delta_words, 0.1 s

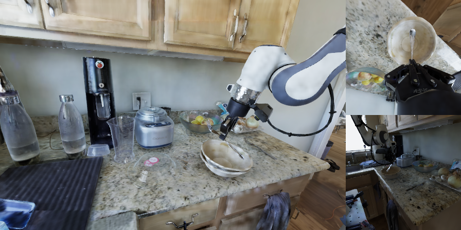R 220 254 525, -18 97 18, -65 2 -76, 6. Camera 398, 2 31 95, 100 -5 0

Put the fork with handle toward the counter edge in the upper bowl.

R left 22 down 20 away 1 tipnear 1 cw 1 tipleft 2 close 6
